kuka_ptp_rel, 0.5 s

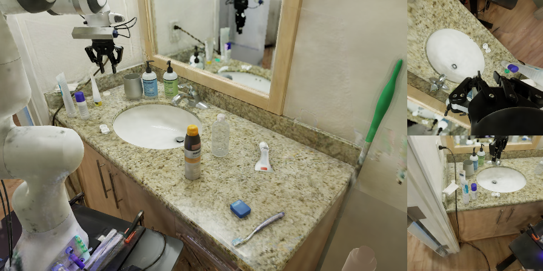R joints 25 5 -6 -110 0 115 1, 547 190 232, -1 0 -100, -29 96 0, 44. Camera -312 -538 650, 77 30 -56, 36 -93 0

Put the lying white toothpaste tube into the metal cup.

PTP_REL {A1 -3.28, A2 -0.91, A3 -2.60, A4 -3.11, A5 -0.04, A6 2.24, A7 -6.29}
GRIP(50.1)
